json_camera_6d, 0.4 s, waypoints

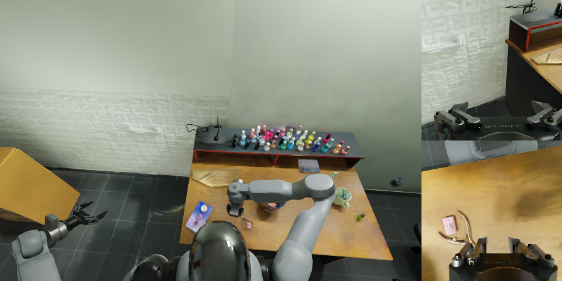R 134 441 1183, 1 66 75, -96 -19 19, 34. L -556 331 1021, 41 -22 89, 88 35 -32, 102. Camera 1272, -3 -62 -78
{"right": {"position": [0.134, 0.441, 1.183], "rotation": [-0.270, 0.726, -0.633, -0.963, -0.194, 0.188], "gripper": 0.034}, "left": {"position": [-0.556, 0.331, 1.021], "rotation": [0.240, -0.910, -0.337, 0.882, 0.350, -0.316], "gripper": 0.102}}

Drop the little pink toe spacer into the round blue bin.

{"right": {"position": [0.225, 0.473, 1.169], "rotation": [-0.038, 0.782, -0.622, -0.999, -0.009, 0.049], "gripper": 0.033}, "left": {"position": [-0.556, 0.331, 1.021], "rotation": [0.240, -0.910, -0.337, 0.882, 0.350, -0.316], "gripper": 0.102}}
